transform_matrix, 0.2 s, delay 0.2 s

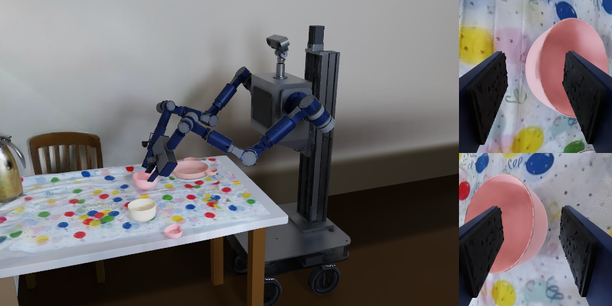R 704 -26 81, 50 44 -74, 0 -86 -51, 40. L 709 116 83, 41 -45 -79, 3 -86 50, 39. Base. Camera 974 1885 825, -31 -89 -34, -94 33 0
right matrix: 0.866 -0.002 0.500 0.704 -0.257 -0.859 0.442 -0.026 0.429 -0.512 -0.745 0.081; gripper: 0.040
left matrix: 0.911 0.027 0.411 0.709 0.228 -0.864 -0.449 0.116 0.343 0.503 -0.793 0.083; gripper: 0.039
base: 0.000 0.000 0.000

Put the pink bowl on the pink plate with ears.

right matrix: 0.866 0.000 0.501 0.714 -0.253 -0.863 0.437 -0.021 0.432 -0.505 -0.747 0.065; gripper: 0.027
left matrix: 0.917 0.009 0.399 0.716 0.205 -0.869 -0.451 0.109 0.343 0.495 -0.798 0.066; gripper: 0.027
